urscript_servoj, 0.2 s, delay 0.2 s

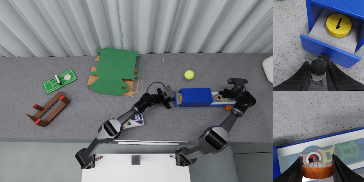R joints -43 102 -98 16 66 -34, 352 -573 135, 46 -14 -88, -21 -98 5, 36. L joints -53 136 -130 -15 42 19, 356 -234 64, 30 -67 -68, -91 -41 0, 20. Camera -1 -4 1056, 38 -1 -92, -3 -100 0
servoj([-0.7501, 1.7721, -1.7150, 0.2860, 1.1455, -0.5980]) # right
rq_move(164) # right
servoj([-0.9290, 2.3667, -2.2711, -0.2681, 0.7403, 0.3392]) # left
rq_move(205) # left

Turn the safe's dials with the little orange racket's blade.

servoj([-0.7579, 1.7706, -1.7168, 0.3350, 1.1548, -0.6013]) # right
rq_move(255) # right
servoj([-0.9421, 2.4157, -2.3707, -0.2394, 0.7806, 0.2960]) # left
rq_move(255) # left
